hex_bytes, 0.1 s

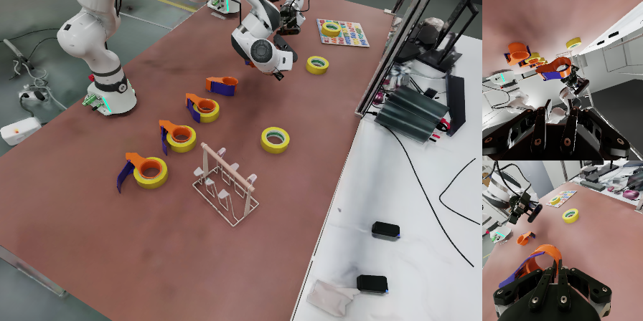R 188 705 1021, 29 65 70, 69 37 -63, 8. L 204 625 1217, -38 -1 -92, 87 -33 -36, 42. Camera 873, 5 80 60, 100 -6 0

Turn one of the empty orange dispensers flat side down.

7648577FB7B96C06C8FF28048008037FC7F1809891
